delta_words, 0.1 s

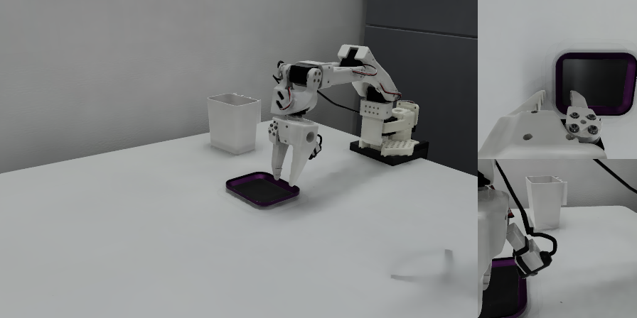R 71 294 704, -10 99 -11, -60 2 80, 29. Camera 340, 0 35 94, 100 0 0

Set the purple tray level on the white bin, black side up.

R right 0 open 1
